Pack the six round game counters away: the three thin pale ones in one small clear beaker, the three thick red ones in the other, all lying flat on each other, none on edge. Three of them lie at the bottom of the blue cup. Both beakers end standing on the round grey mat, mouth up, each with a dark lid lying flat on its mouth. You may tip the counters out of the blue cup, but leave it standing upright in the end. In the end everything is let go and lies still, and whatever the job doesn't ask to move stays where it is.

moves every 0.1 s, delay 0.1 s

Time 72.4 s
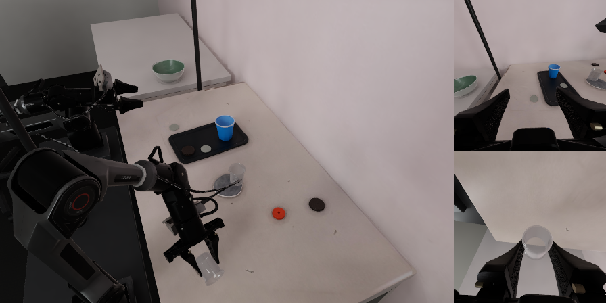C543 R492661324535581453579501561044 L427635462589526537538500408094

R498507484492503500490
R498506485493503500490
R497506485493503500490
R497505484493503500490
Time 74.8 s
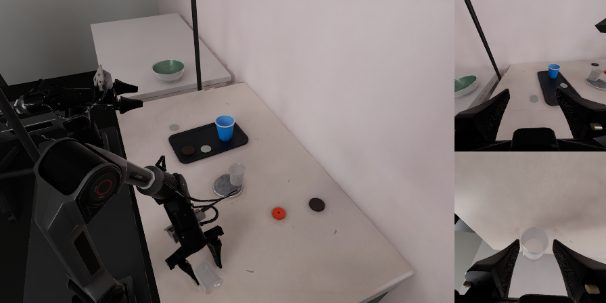C543 R491668326536582454579499561062 L427635462589526537538500408094

R484469498504515500507
R487481488504521501500
R489488484505524500500
R491491483505526500500
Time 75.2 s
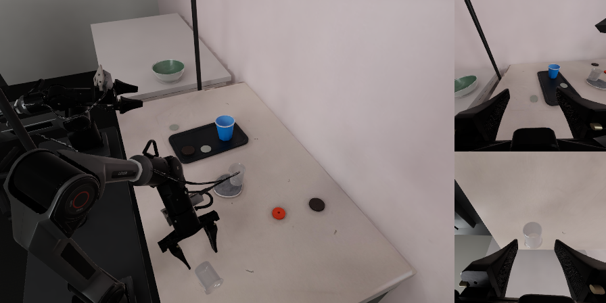C543 R488661330531586459586493551068 L427635462589526537538500408094

R492492483506526499500
R492492483506527499500
R492493484505527500500
R492493485505527500500
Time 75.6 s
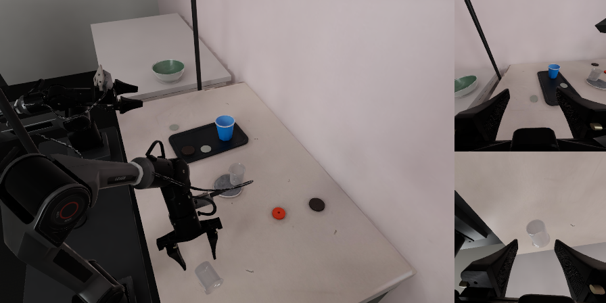C543 R487660327523589461596487526068 L427635462589526537538500408094

R491494486505526500500
R491493487505527500500
R491494488505527500500
R491494489505527501500
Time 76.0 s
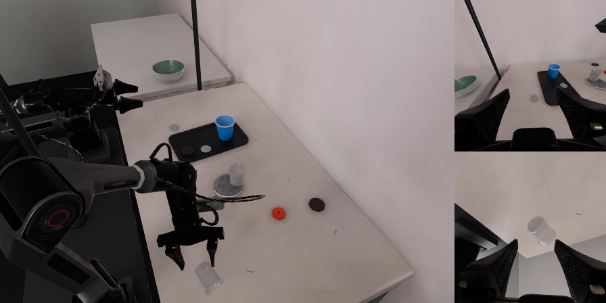C543 R486660325515592465599484499068 L427635462589526537538500408094

R491494489505527501500
R491494491505527501500
R491493492505527501500
R491493493505527501500
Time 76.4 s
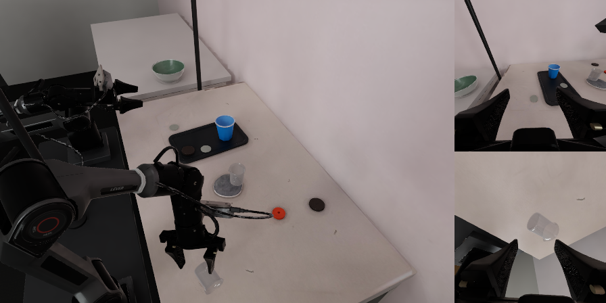C543 R485659323508595469594483472068 L427635462589526537538500408094

R491494493506527501500
R491494494506526501500
R492494496506526501500
R493495497504519502500
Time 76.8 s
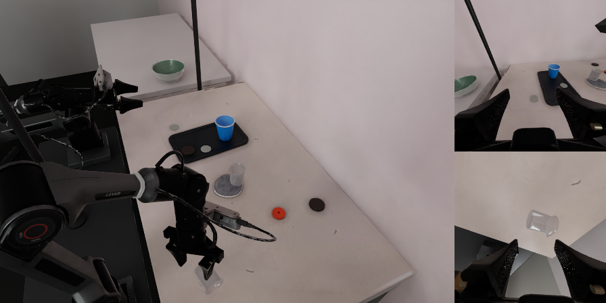C543 R484658321502597475581484444068 L427635462589526537538500408094

R493495498502512503500
R493496499500506503500
R493496499500504503500
R493496499500503503500
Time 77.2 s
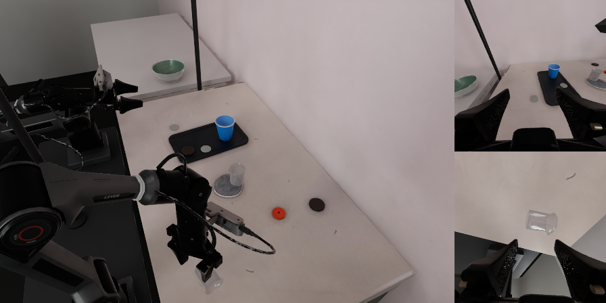C543 R484658321501597477577485438068 L427635462589526537538500408094

R493496499500503503500
R493496499500503503500
R493496499500503503500
R493496499500503503500
R493496499500503503500
R495496499500503503500
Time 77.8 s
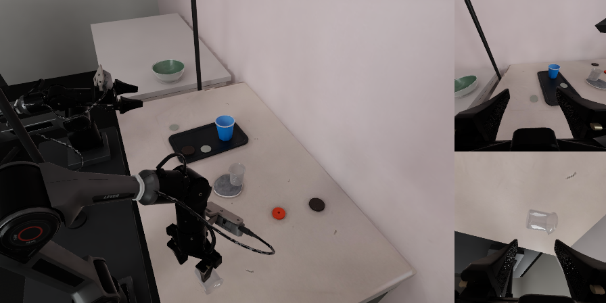C543 R484658321500597477577485437068 L427635462589526537538500408094

R497498499
R498499499
hold
hold
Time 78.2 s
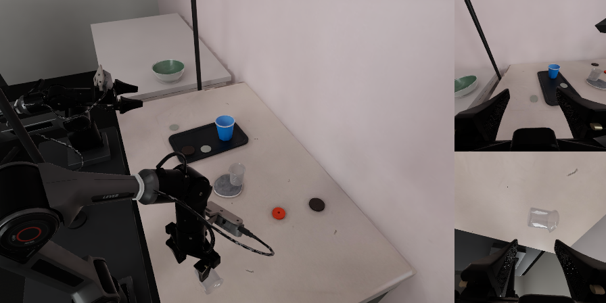C543 R483657321498597477576487436068 L427635462589526537538500408094

hold
hold
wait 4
R500499499501507499500
R500499499503515499500
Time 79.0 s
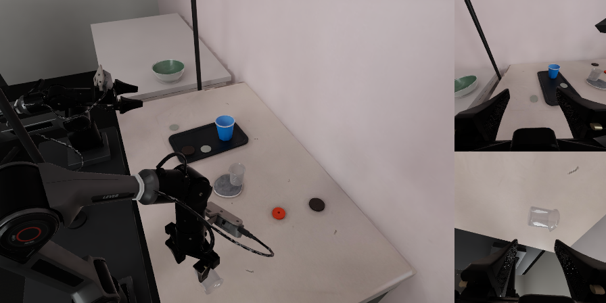C543 R483657320497597477574487434068 L427635462589526537538500408094

R500499499505521499500
R500498500505523499500
R501498501505524499500
R502498502505524499500
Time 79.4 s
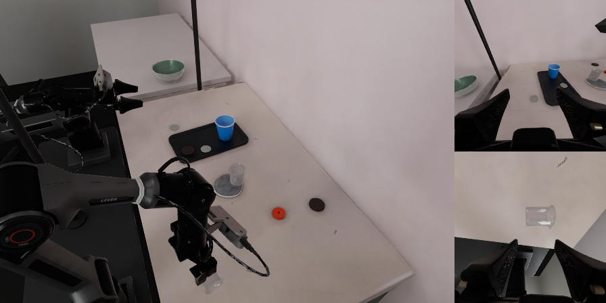C543 R483657320494598482559489420068 L427635462589526537538500408094

R502499502505524500500
R503498502505524500500
R503498502505524500500
R503499502505524500500
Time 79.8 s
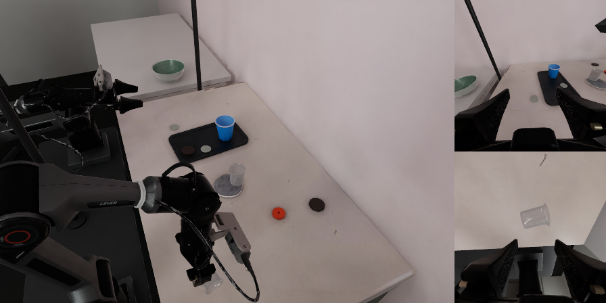C543 R483656320491599490534493406068 L427635462589526537538500408094

R503499502505525501500
R504498502505525501500
R505498503506525501500
R505499503506524501500
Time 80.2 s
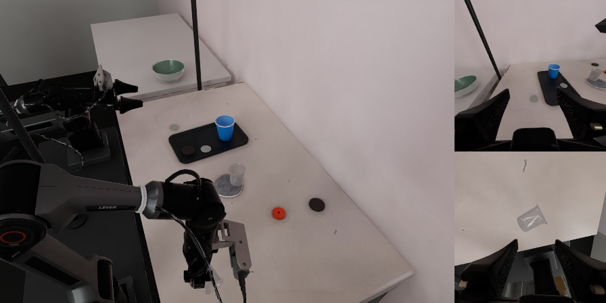C543 R484655319489599498504499400068 L427635462589526537538500408094

R506499503505524502500
R507499503505524502500
R508499503506524502500
R507500502506525503500
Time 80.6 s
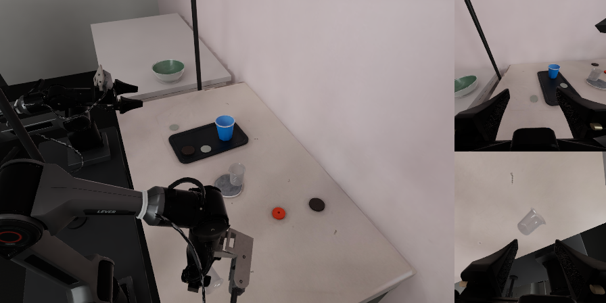C543 R486654319488599505481503402068 L427635462589526537538500408094

R508500502506525503500
R509499503506525503500
R509499503506524504500
R510499503506524504500
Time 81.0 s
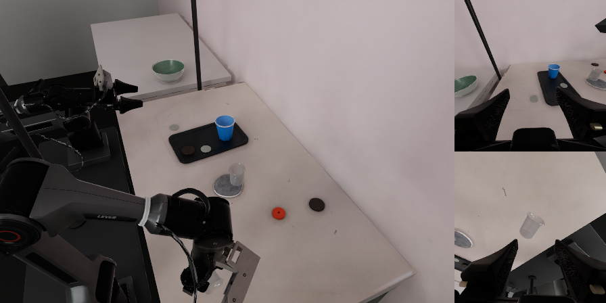C543 R488654318489598514451507413068 L427635462589526537538500408094

R510499502507524504500
R510499501507524504500
R509500502507524505500
R509502502507523506500
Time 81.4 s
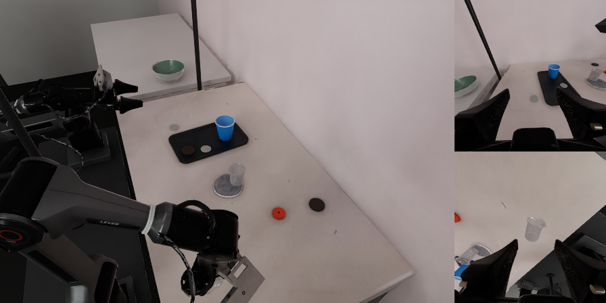C543 R491653318491597522430509429068 L427635462589526537538500408094

R506506504506515507500
R503509506506508507500
R500510507505503507500
R499509507504502506500
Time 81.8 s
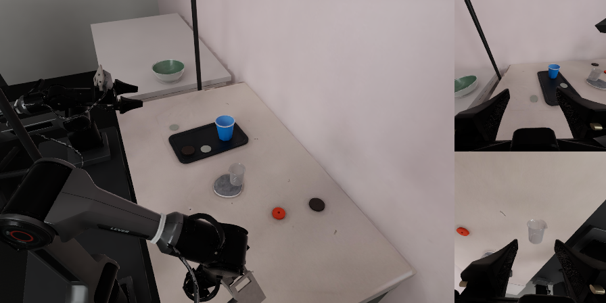C543 R493655317488596526421507439068 L427635462589526537538500408094

R499508507504501506500
R499508507504501506500
R499507507504501505500
R498504507504501504500
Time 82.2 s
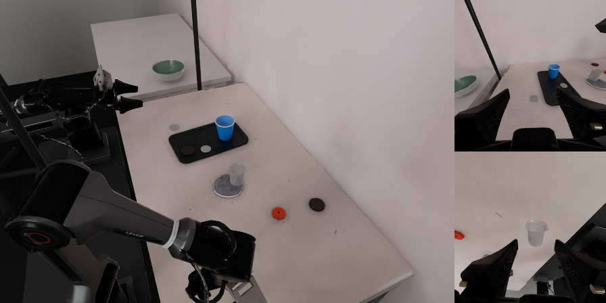C543 R492658318483595528420503440068 L427635462589526537538500408094

R499502507503501502500
R499500506503500502500
R499500506503500501500
R499500506503500501500
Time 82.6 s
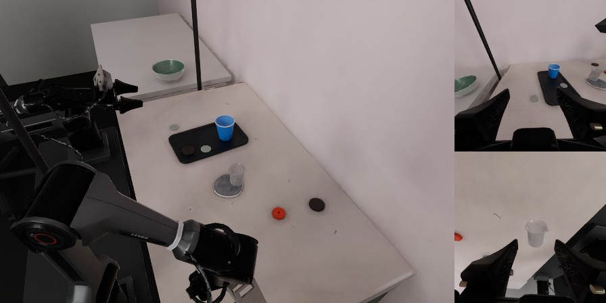C543 R492659318481594528420502440068 L427635462589526537538500408094

R498500506503500501500
R498500506503501501500
R498500506503501501500
R499500506
R499500505
R498500505
R498500505
R498500506
R498500506
R498500506
R498500506
R498500506
R498500505
R498500503
R498501502
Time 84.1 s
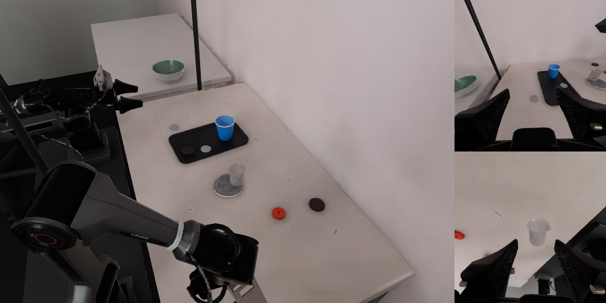C543 R493659319482593530419503441068 L427635462589526537538500408094

R498501501
R498501501
R498501501
R497501501
R498501501
R494511502500499503500
R490520503500500505500
R490522503500500504500
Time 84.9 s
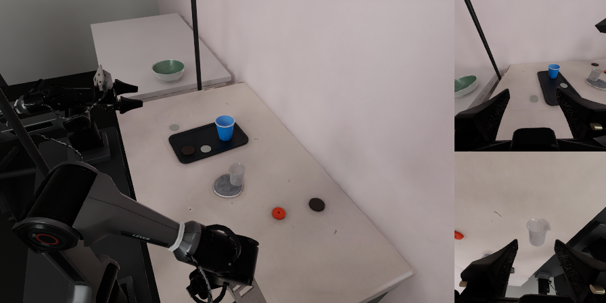C543 R491661320479593531419501441068 L427635462589526537538500408094

R493520503
R496517504
R497515504
R498511504
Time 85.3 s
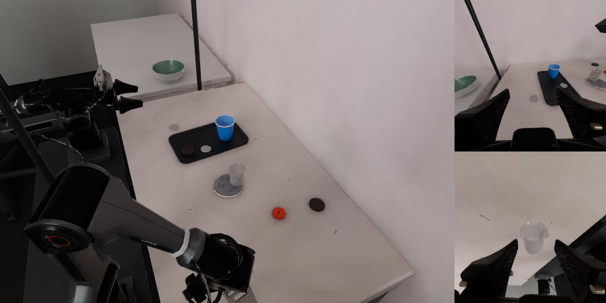C543 R489666320478592531419500442068 L427635462589526537538500408094

R498510504
R497509504500499501500
R497510504
R496510503
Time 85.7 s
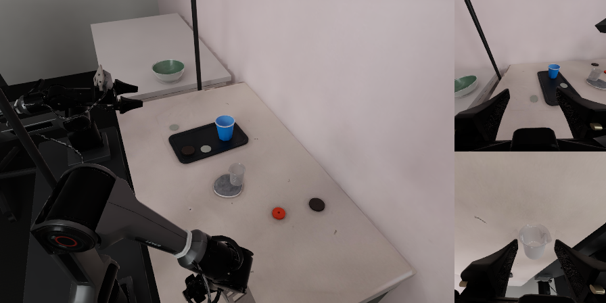C543 R489669321477592531419500442068 L427635462589526537538500408094

R496510503
R497508503
R498505502
R499503502
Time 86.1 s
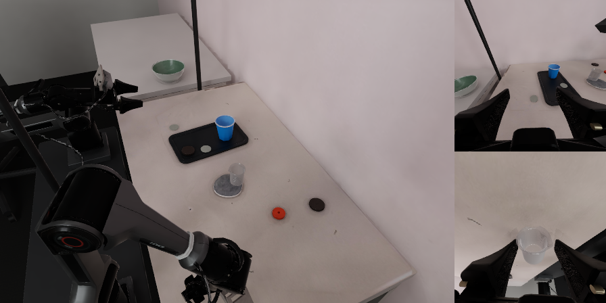C543 R488671322477592531419500442068 L427635462589526537538500408094

R498503501
R498502501
R498502501500499500462
R498502501500499500462
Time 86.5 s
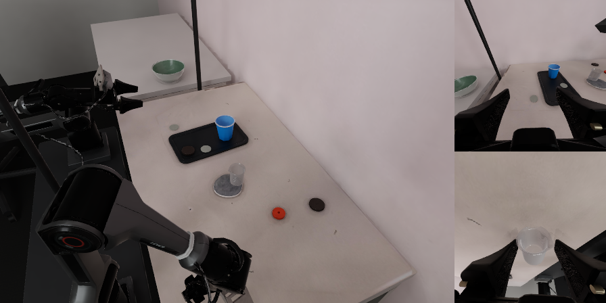C543 R488671322477592531419500442055 L427635462589526537538500408094

R498502501500499500476
R498502501500499500487
R499502501500500500487
R499502501500500500487
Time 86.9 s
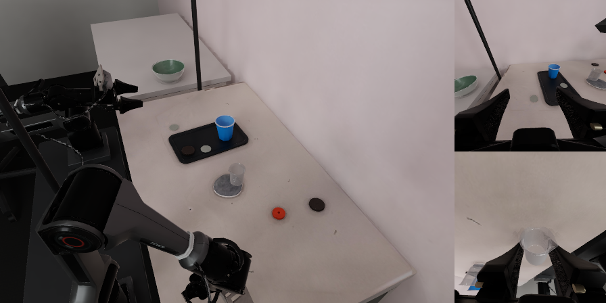C543 R488671322477592532419500441044 L427635462589526537538500408094

R499502501
R499502501
R499502501
R499502501
R499502501
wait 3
R502483501499499497490
R506465502499499495490
R510464505499495490490
R513471507499492486490
R515482509498489482490
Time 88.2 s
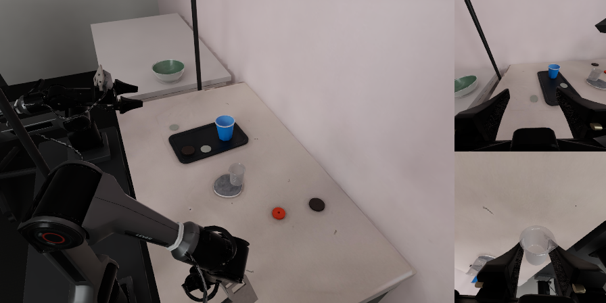C543 R490663324483593532421506439044 L427635462589526537538500408094

R517488511498487480490
R518491512498486479490
R517492513498486479490
R519491514498486478490
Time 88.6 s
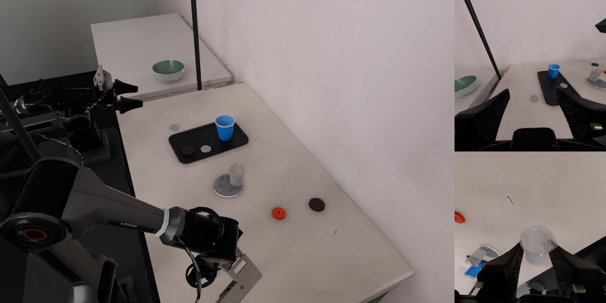C543 R493661329496595530434520428044 L427635462589526537538500408094

R521490515498486477490
R523489516499486476490
R525488518499486475490
R525487519499485475490
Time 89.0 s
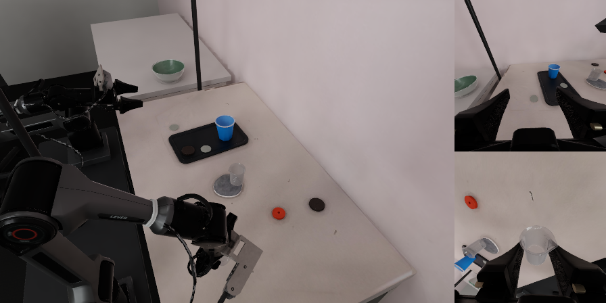C543 R496661334507595529449529419044 L427635462589526537538500408094

R526485521499485474490
R526484522499485474490
R527483524499486474490
R526482525500486474490
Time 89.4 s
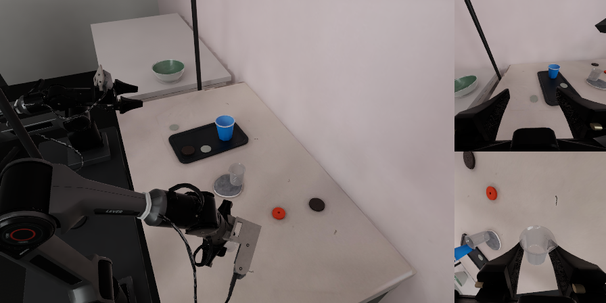C543 R500660342522592532473537411044 L427635462589526537538500408094

R526480526500486473490
R525479527500486473490
R525477528501486473490
R524476530502485473490
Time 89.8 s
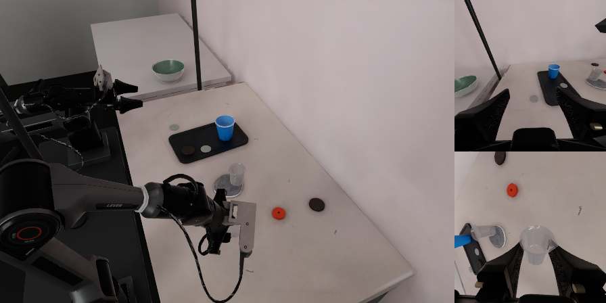C543 R502659349531588535492539408044 L427635462589526537538500408094

R523476531503485473490
R522476533503486473490
R521476534504487474490
R519475535504487474490
